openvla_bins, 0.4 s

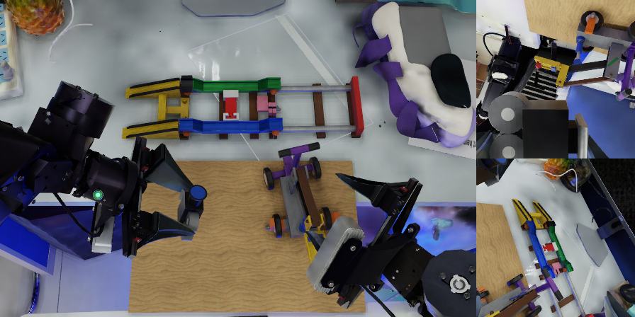R 107 59 605, -64 -52 57, 37 -86 -36, 77. L -65 67 652, 78 36 51, -4 -78 62, 59. Camera 855, 1 -37 -93

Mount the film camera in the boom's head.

85 128 131 155 117 96 226 120 117 116 110 144 103 53
